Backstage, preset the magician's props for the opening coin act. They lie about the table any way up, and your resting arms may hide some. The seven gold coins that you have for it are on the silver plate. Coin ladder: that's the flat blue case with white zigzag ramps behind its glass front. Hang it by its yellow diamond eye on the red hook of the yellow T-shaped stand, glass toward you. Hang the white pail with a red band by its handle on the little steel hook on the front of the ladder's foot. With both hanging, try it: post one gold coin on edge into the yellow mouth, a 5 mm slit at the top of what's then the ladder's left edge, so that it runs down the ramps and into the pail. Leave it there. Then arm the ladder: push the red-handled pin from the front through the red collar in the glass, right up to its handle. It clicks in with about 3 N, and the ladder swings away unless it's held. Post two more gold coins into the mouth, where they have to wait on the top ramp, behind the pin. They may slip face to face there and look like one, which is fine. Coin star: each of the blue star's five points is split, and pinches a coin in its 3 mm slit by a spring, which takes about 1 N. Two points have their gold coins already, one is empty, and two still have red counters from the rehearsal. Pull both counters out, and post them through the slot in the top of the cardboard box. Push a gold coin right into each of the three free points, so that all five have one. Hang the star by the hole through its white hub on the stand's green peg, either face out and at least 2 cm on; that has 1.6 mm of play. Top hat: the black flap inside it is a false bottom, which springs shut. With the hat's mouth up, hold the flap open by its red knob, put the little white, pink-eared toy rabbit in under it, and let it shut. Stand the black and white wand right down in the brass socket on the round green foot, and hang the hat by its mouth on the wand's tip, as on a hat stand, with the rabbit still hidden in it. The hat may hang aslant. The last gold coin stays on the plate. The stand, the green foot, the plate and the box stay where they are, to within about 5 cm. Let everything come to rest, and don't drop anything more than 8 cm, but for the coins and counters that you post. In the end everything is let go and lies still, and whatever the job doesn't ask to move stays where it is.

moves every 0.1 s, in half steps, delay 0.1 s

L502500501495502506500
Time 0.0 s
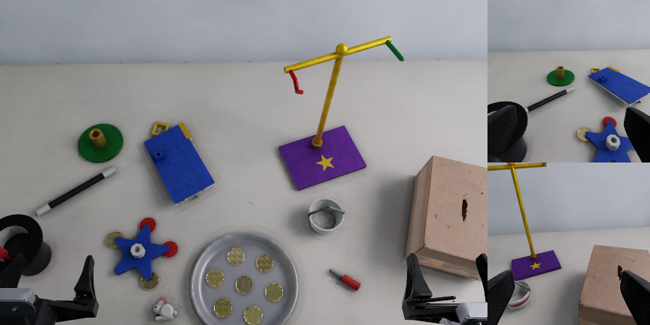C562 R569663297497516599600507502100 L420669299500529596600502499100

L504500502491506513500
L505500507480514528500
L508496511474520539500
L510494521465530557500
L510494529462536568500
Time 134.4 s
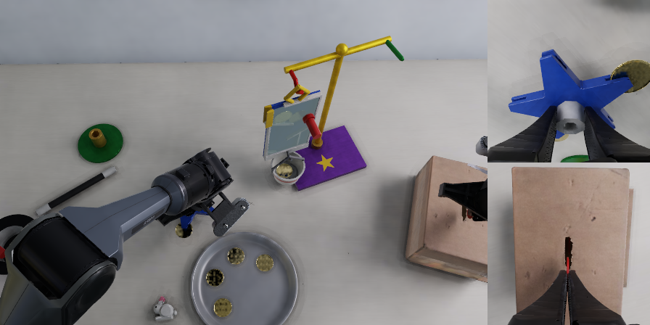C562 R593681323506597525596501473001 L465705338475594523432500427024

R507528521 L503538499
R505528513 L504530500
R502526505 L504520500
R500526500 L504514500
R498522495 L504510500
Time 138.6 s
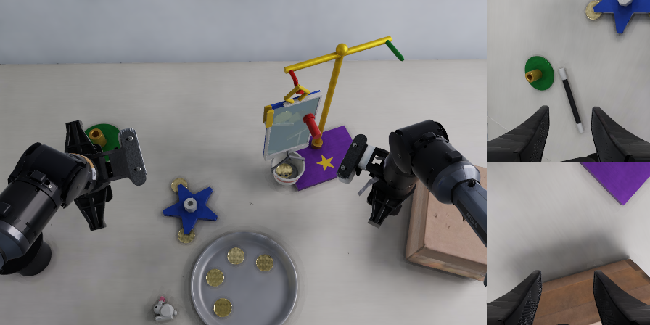C562 R553689331511599509531488594048 L429662331490588547535547419038

R414518480482404478500 L471472481515470478500
R416518476480406477500 L487486491510484485500
R418518473481406475500 L497492496505492489500
R416518476486406475500 L503496499504496493500
R412518483489406477500 L504496500503498495500
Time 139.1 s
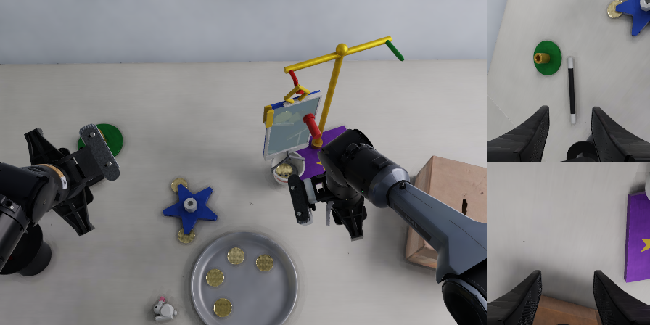C562 R534693327520598508464499593048 L426660329491586550545548425038

R402514501498410477500 L504496500
R393512514506414478500 L504496500
R375510528515418483500 L503496499
R362508537522420486500
R346506536527422491500
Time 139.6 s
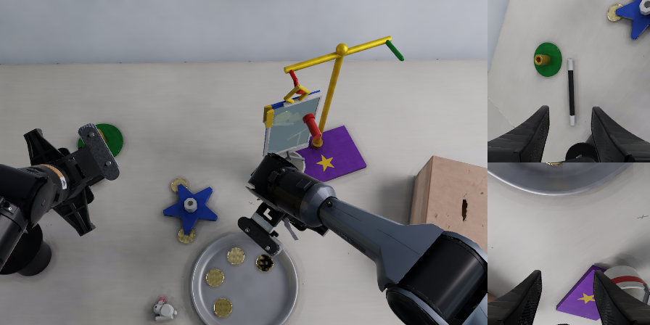C562 R509696331522594527418502557048 L427660329493586551546548426038

R338504530530424493500
R339502514530426493500
R338500503529428494500
R359498493525438494500
R376498485522446495500
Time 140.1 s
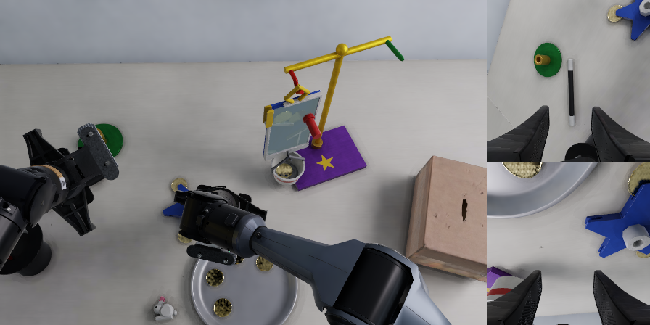C562 R477698333505586551401499512048 L427660329493586551547548426038

R412496488517462497500
R438496490513472497500
R465496494508484497500
R483494498505492498500
R491494500
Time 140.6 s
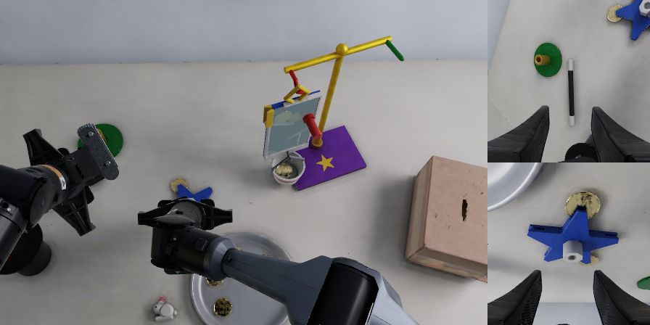C562 R467699332499583556400500498048 L427660329493586551547548426038

R494494499
R494496499
R496496500
R496496498
hold
hold
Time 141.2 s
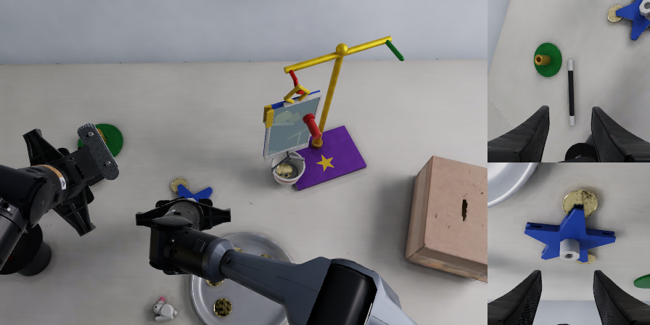C562 R466698332498582557400500496048 L427660329493586551547548426038

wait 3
R500506504
R498512508
R498526517
R497538525
R497546530
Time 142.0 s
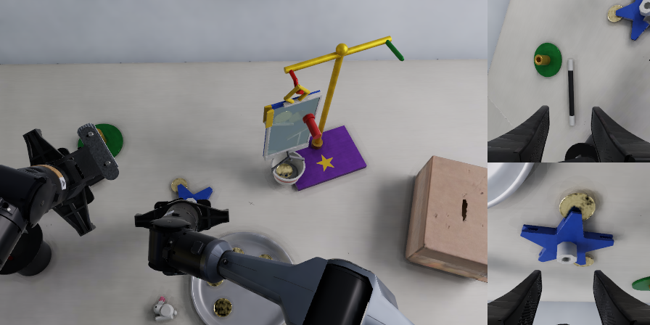C562 R465701332498582557400501495048 L427660329493586551547548426038

R500550536
R504540533
R504530529
R503518521
R501510516
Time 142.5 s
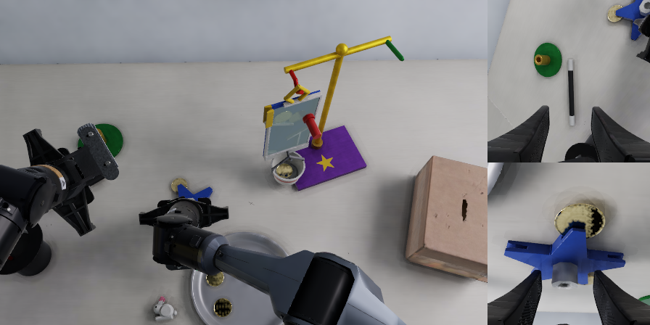C562 R465709337498582557400502494048 L427660329493586551547548426038

R503506513
R502504510
R505502509
R505502507
R505502507
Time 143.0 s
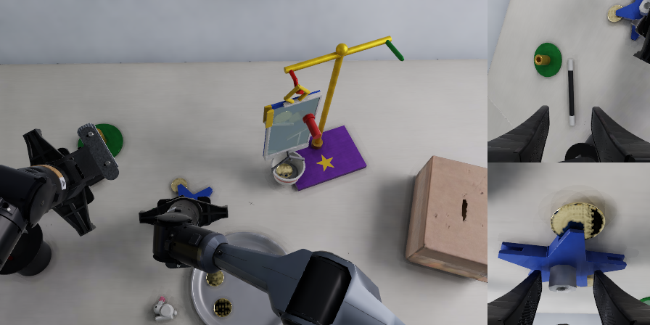C562 R465710338498582557400501495048 L427660329493586551547548426038

R505502507
R504502506
R503502504
hold
hold
hold
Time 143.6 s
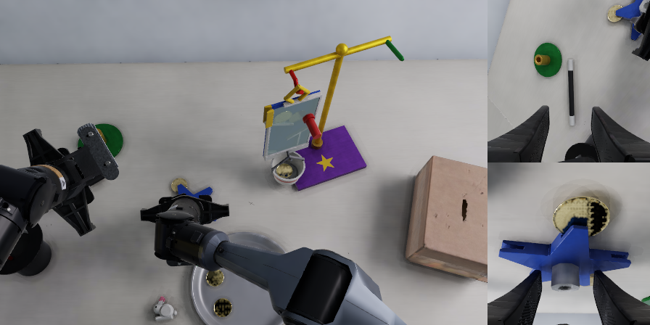C562 R465710339498582557400501495048 L427660329493586551547548426038

R500500500500500500464
R500500500500500500464
R500500500500500500479
R500500500500500500489
R500500500500500500489
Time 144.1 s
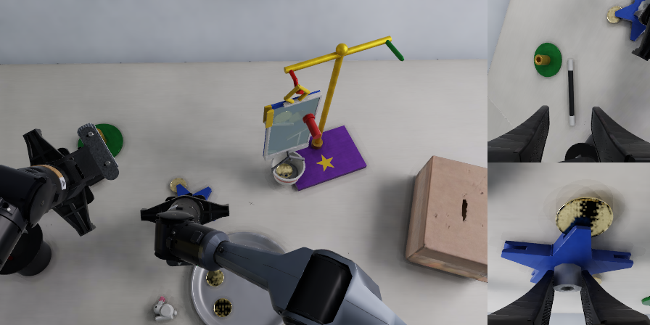C562 R465710339498582557400501496024 L427660329493586551547548426038

R500500500500500500489
R500492500
R500486500
R502464501501502503490
R503444504501502507490
R505412507501506521490
R513388511502510532490
R525376512501516552490
R532370511501520570490
R542370501499524584490
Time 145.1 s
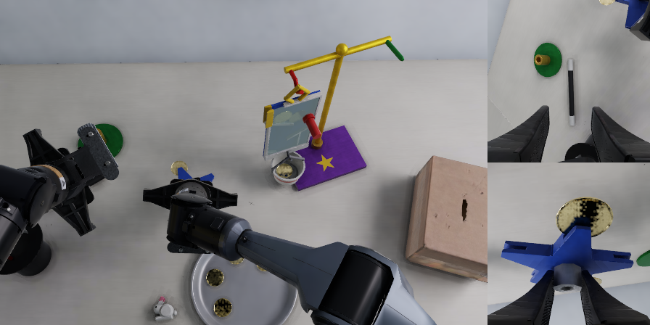C562 R471688341480578559404471506024 L427660329493586551547548426038

R547368490495524591490
R555372469491522596490 L511508501498502499508
R560376456487520598490 L521514502495502497508
R565384436484516599490 L547532501489506495500
R569388423482514600490 L572550500483512494500
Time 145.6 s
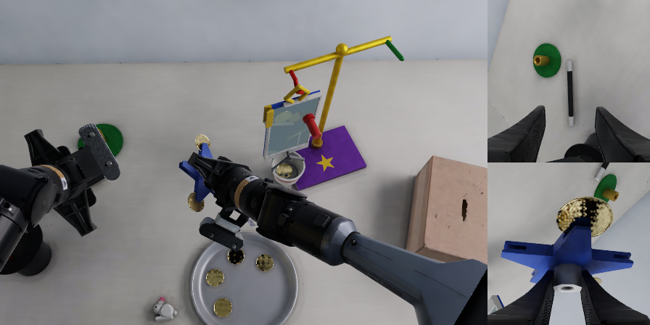C562 R485665333445558560443422524024 L430662329495587548546545424046

R574394414478512599490 L599572493475516492500
R577398411476510599490 L619586485471518490500
R580404410475508597490 L626594471469516491500
R582410411475506597490 L627594460468516493500
R584416412475504597490 L620596446466516497500
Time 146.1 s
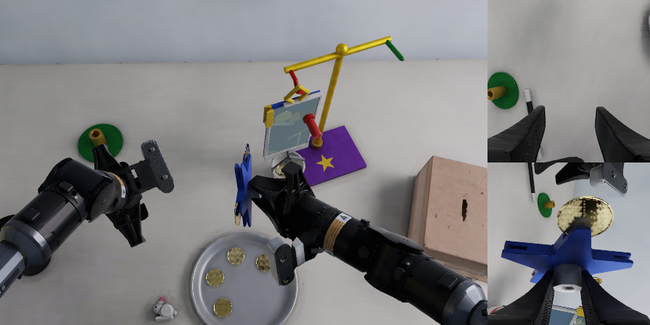C562 R501650317425528559498409540024 L451678325504595532538528412046

R584420412473502596490 L617598435464516500500
R571432415476496584490 L609596424467514504500
R558446419482492573490 L602594419469512505500
R536462435488492552490 L585580424475510506500
R524472452492492539490 L568568429479508505500
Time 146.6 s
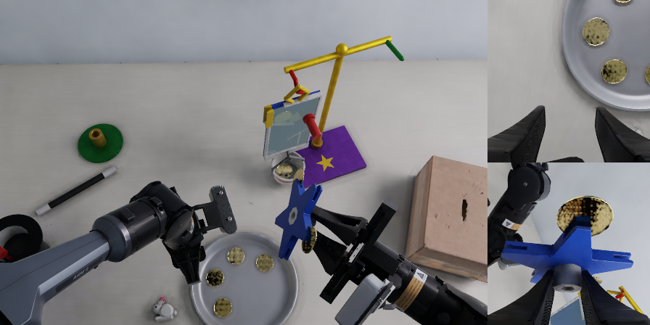C562 R515639301419495558544429555024 L472698309503600508528507404046

R513478473496496522490 L548548448486506506500
R507484486500498513490 L534534463489504504500
R504488493501498507490 L520518481495502502500
R502490496502498505490 L514508494
R502488496502498505490 L510504498
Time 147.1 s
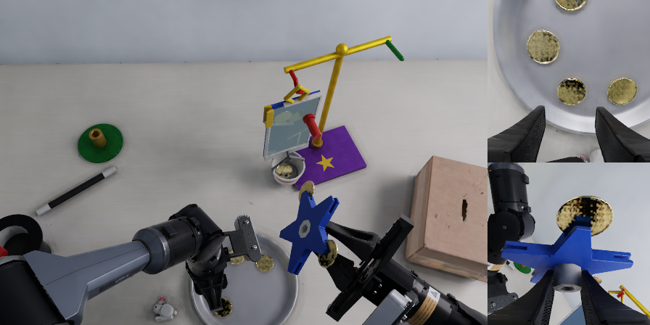C562 R517638299419490558549434557024 L478705302500600501526501403046

R500490496 L509502500
R500492496 L509502500
R499494497 L509502500
R501496498 L505502498
hold
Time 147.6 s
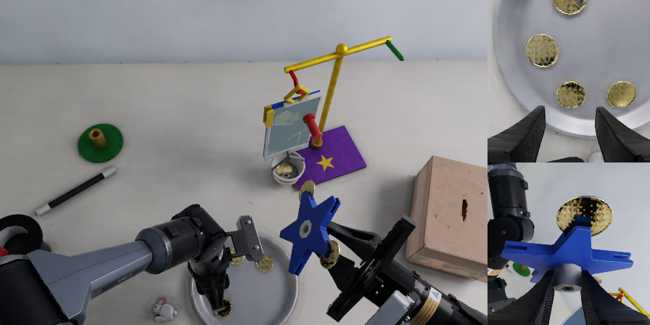C562 R517637298419488557549434557024 L479705302500600501526501403046

hold
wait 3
L500508500
L502518501
L502532501
L501542498
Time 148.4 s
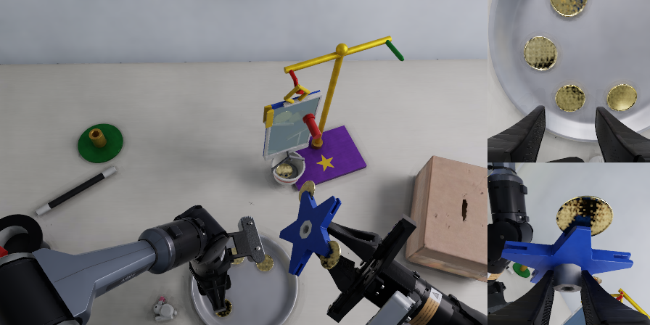C562 R517636298419487557550434557024 L480708302500600501526501403046

L497538496
L494530495
L494518495
L494510495
L492506494
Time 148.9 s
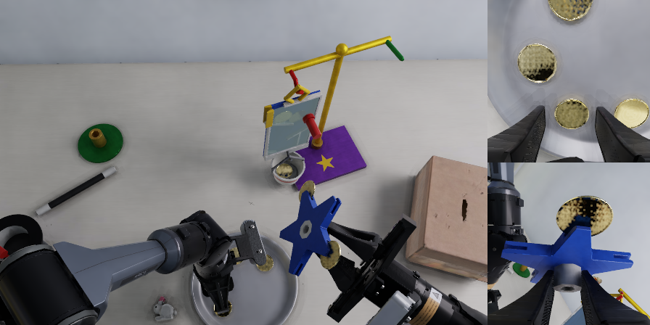C562 R517636298419487557550434557024 L480712303501600501526501403046

L492506494
L492506494
L494504495
L496502496
hold
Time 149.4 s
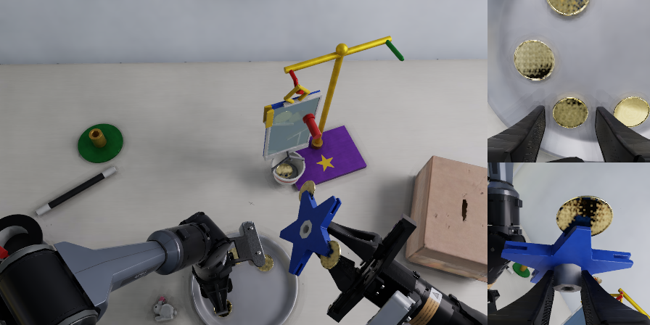C562 R517636298419487557550434557024 L479713302500600501526501403046

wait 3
L499502502
L500504500
L500506500
L500508500
L500506500
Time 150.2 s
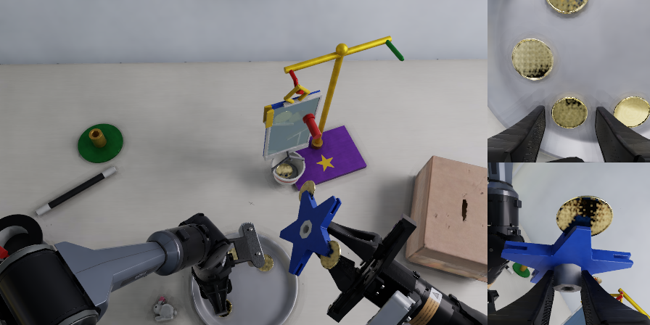C562 R517636298419487557550434557024 L479713302500600501526501403046

L500504500
hold
hold
L500504500
L500504500
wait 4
L500502500500500500479
L500502500500500500479
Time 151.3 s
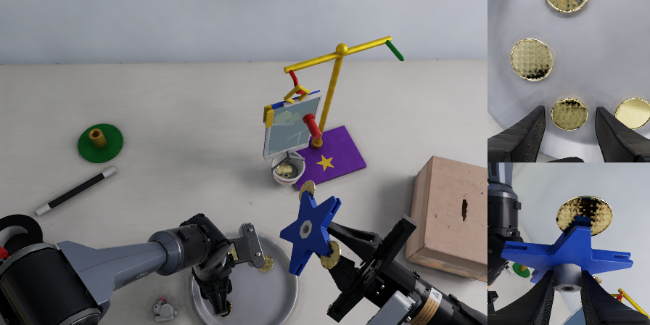C562 R517636298419487557550434557024 L479714302501600501526501403035

L498502499500500500489
L496502498499500502493
L496502498499500502493
L496502498500500500493
L496502498
L496502498
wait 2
L496496498
L496488498
L499472497498498499490
L500456496498496499490
L507432490494486490490
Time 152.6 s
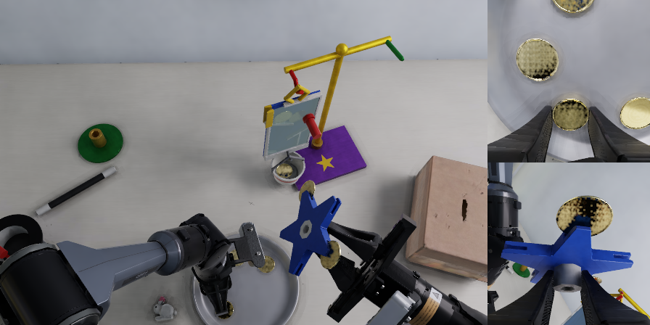C562 R517636298419487557550434557024 L479711301500600500527500404033

L515412487494474481490
L530398479486458469490
L537394474482446460490
L547386468475438452490
L553380464471434446490
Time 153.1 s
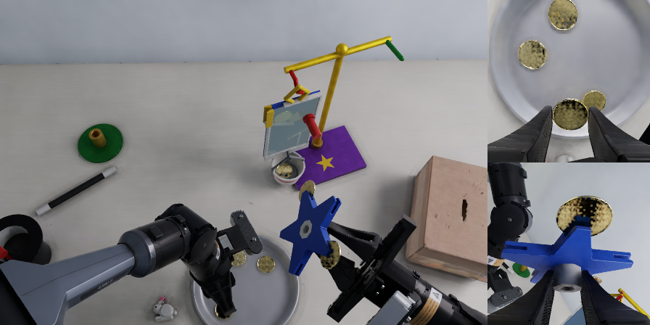C562 R517636298419487557550434557024 L486693295525596493553480418033

L557374461470442443490
L560368460472450444490
L563360458475462443490
L564354456478472445490
L560350451480482446490
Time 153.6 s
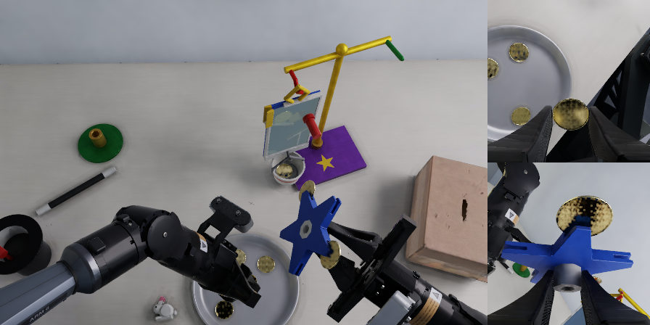C562 R517636298419487557550434557024 L497671289559580491562447442033

L557346448484488447490
L547354450486494451490
L536366453490496457490
L522398464494500468490
L514420471496502476490
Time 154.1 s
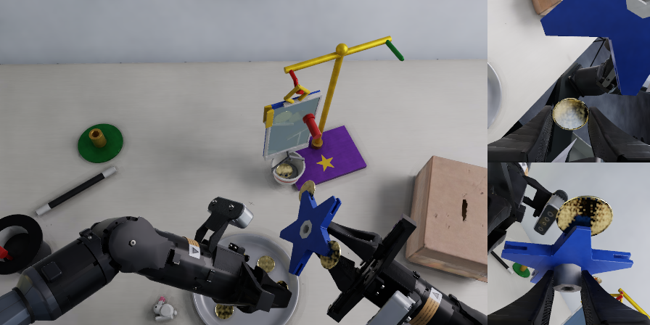C562 R517636298419487557550434557024 L507648280580559489548426453032

L507444481499502484490
L503458486501502489490
L500466491502502492490
L499470493504502493490
L499470493504502493490
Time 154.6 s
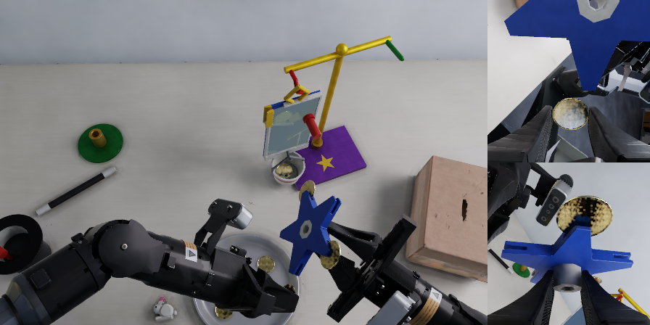C562 R517636298419487557550434557024 L508645279583555488545423455033

L499470493504502493490
L499476493503502495490
L500486496
L499494497
hold
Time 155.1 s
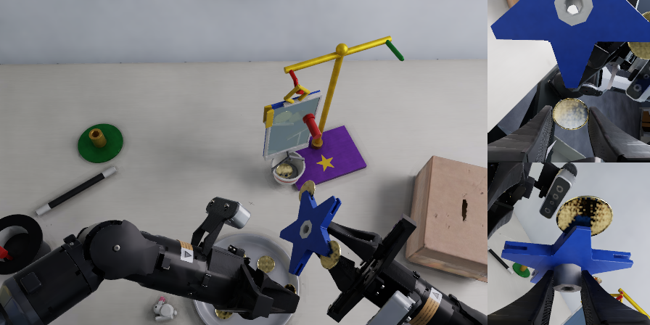C562 R517636298419487557550434557024 L508642278584553488543423453032

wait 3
L501500503
L500498504
L503496508
L503498513
L504498515
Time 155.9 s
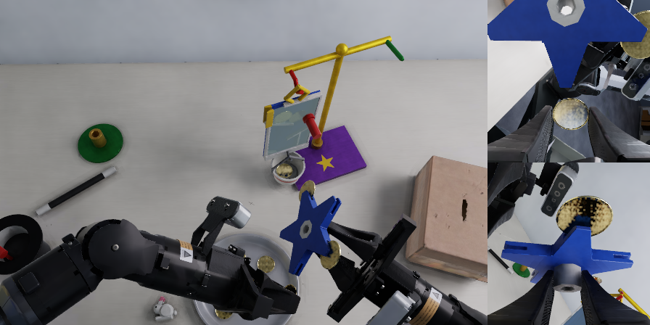C562 R517636298419487557550434557024 L508640278584552488541422452033

L504502520
L504504520
L504506520
L504506515
L503508513
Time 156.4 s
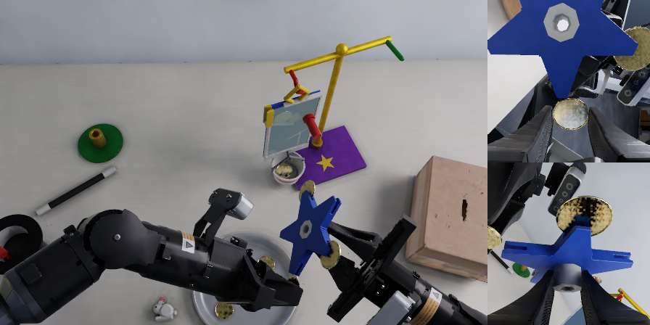C562 R517636298419487557550434557024 L509639280584552488541422453033

L502508510
L500510509
L500510509
L500510509
L499508506
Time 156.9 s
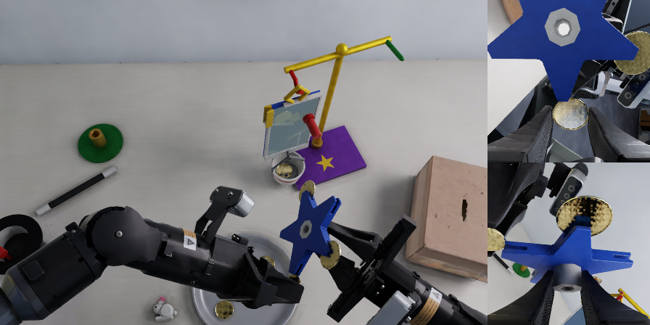C562 R517636298419487557550434557024 L509639281584553488542422453033

L500504504
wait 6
L498500504
L498500504
L497498505
L499496506
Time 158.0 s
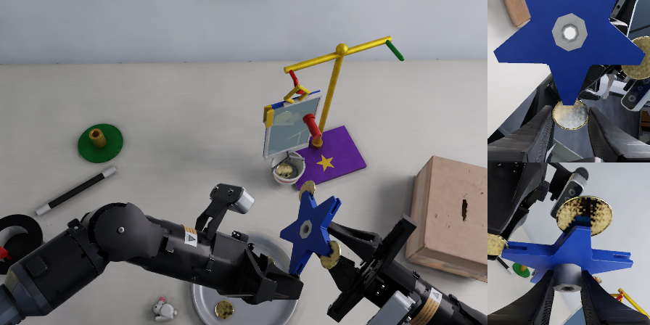C562 R517636298419487557550434557024 L509639282584553488542422453033

L500494509
L503494513
L504492515
L505490518
L505490518
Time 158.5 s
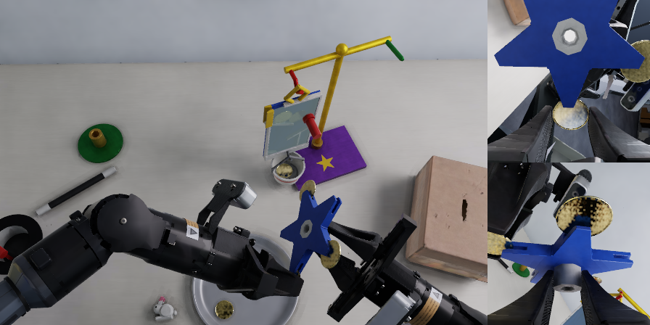C562 R517636298419487557550434557024 L509639283583554485542422453033

L505492518
L503492517
L504492515
L503494513
L503494513
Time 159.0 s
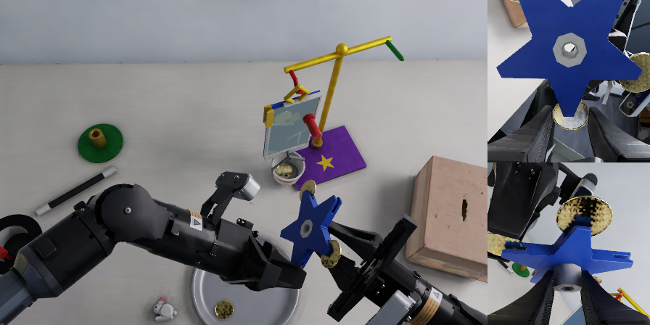C562 R517636298419487557550434557024 L510638285583554485542422453033

L501494512
L501494512
L501494512
L501494512
L501494512
L502494510
L502496510
L502496510
L500496509
L500496509
L501496507
L501496507
L501498507
L501498507
L500498500
L498500495
L499504488
L497506483
L497506483498500499514
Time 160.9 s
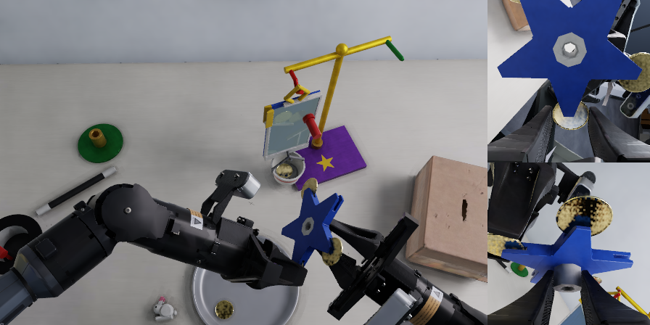C562 R518636299420487558551435556024 L510638285584553487542423453033

L497504483498502499514
L496506480497504501509
R501496503 L496510467494512504500
R503494504 L495512460492514503500
R503494504 L496512458491514505500
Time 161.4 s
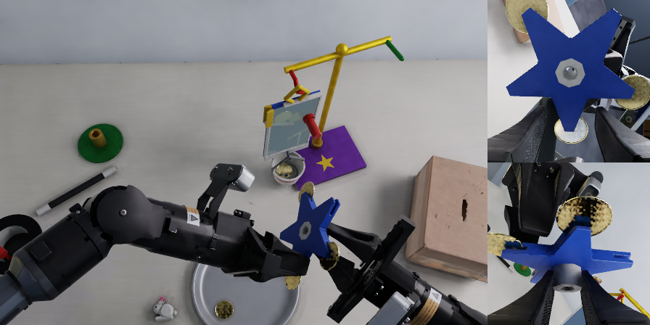C562 R517637298418488556549434557024 L510637288585552493543423453045

R503496504 L496512462494514504500
R503496504 L496510471494510504500
R503496504 L498506481496506503500
R501498503 L499504488
L500502496
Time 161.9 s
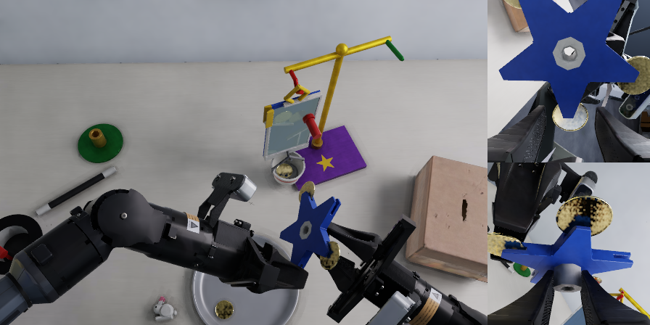C562 R517637298419488557549434557024 L510638285584553488542422453045

hold
hold
hold
L497498501
L495496502
L487492505
